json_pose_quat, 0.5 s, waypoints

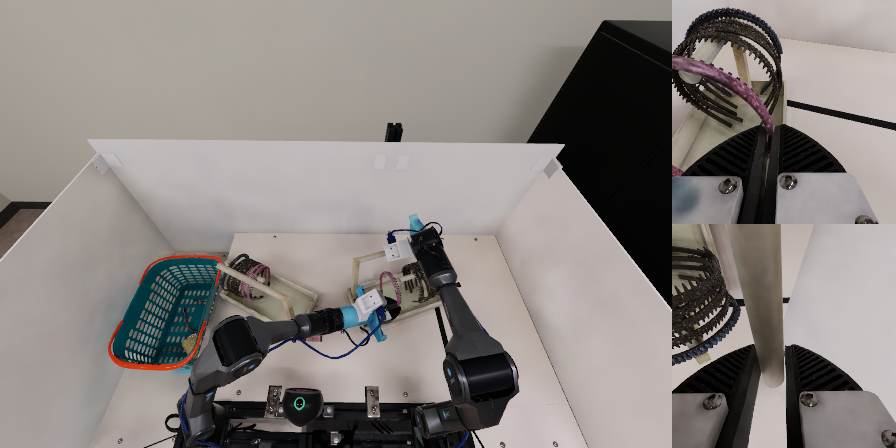R 429 -295 241, 57 -25 -78, 82 28 50, 17. L 280 -222 112, 31 -89 -34, -95 -33 -1, 3. Camera -61 -38 923, 64 0 -77, 1 -100 1
{"right": {"position": [0.429, -0.295, 0.241], "rotation": [0.317, 0.593, 0.735, 0.087], "gripper": 0.017}, "left": {"position": [0.280, -0.222, 0.112], "rotation": [0.331, 0.666, -0.477, 0.469], "gripper": 0.003}}

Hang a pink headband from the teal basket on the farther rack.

{"right": {"position": [0.428, -0.295, 0.240], "rotation": [0.314, 0.593, 0.736, 0.083], "gripper": 0.000}, "left": {"position": [0.288, -0.228, 0.110], "rotation": [0.357, 0.659, -0.463, 0.472], "gripper": 0.000}}
